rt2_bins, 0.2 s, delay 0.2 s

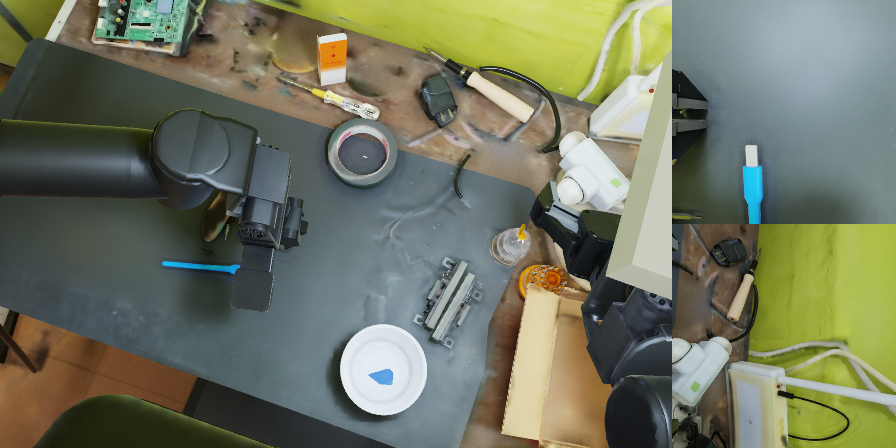R 463 -219 225, 80 13 -59, 15 -99 -1, 107. L 331 132 17, 0 0 -100, -23 97 0, 9. Camera 157 -23 873, 25 10 -96, 36 -93 0

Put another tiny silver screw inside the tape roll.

0 128 128 128 128 128 128 0 128 128 132 128 128 129 255
